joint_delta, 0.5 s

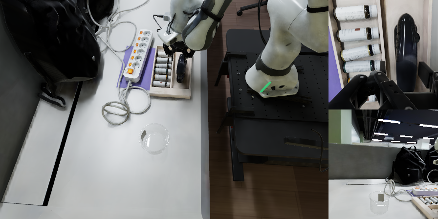R joints 35 7 -41 -160 14 165 -104, 371 -73 91, 0 -4 -100, -100 10 0, 52. Camera 383 585 875, 4 -45 -89, -100 -7 -1

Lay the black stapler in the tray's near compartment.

R458253464547186259709500
